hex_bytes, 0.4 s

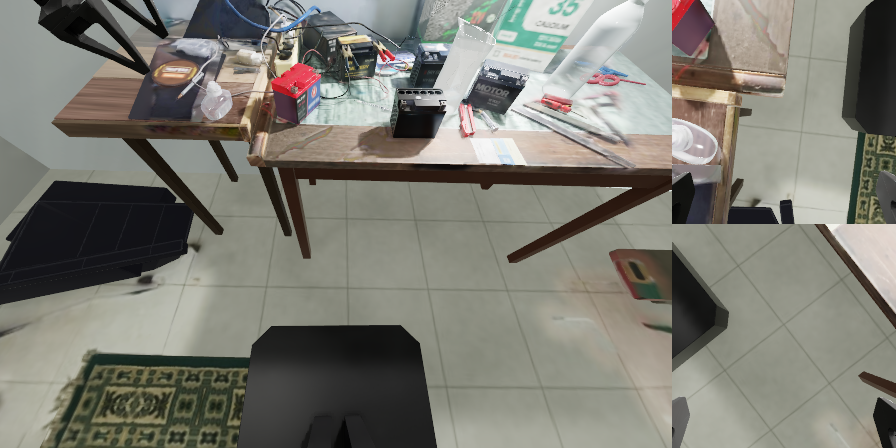R 588 165 186, -34 89 29, 63 -1 78, 99. L -263 167 383, 41 91 5, 11 0 -99, 99. Base. Camera 399, 2 87 49, 100 -2 0

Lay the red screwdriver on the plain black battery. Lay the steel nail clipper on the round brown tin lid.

80080080080080080001A8008008008008008000218FE7EB80B
